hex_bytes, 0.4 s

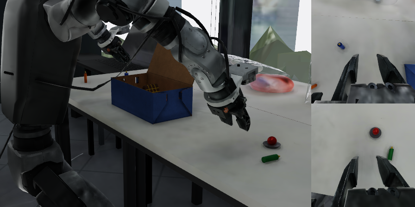R 167 263 775, 43 78 45, 67 6 -74, 35. L -99 233 1346, 58 74 33, 55 -6 -83, 37. Camera 326, 0 27 96, 100 0 0

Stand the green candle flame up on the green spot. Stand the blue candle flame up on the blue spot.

783A0481A65F7A89CB9B68136BA8BF9EA7CC61E939
